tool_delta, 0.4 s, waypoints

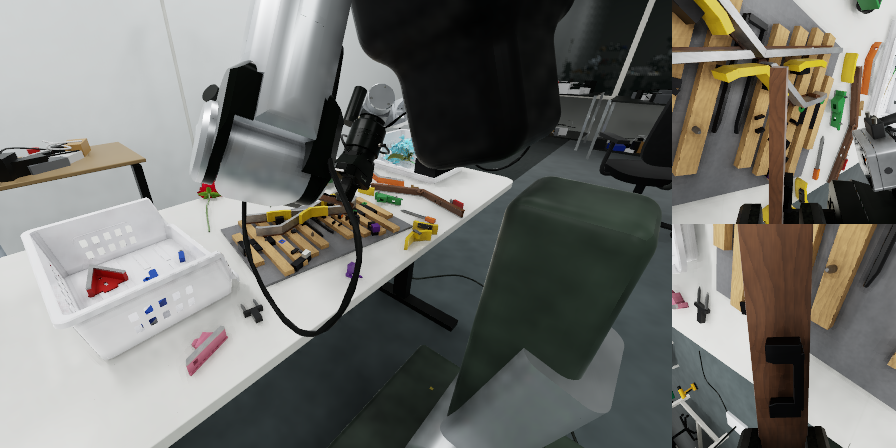R 21 313 698, -34 78 -53, 46 63 62, 24. L -81 269 701, 39 71 59, 36 -71 61, 21. Camera 447, 0 48 88, 100 0 0

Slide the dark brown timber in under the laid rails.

R434502557452506524488 L486478479500500500501
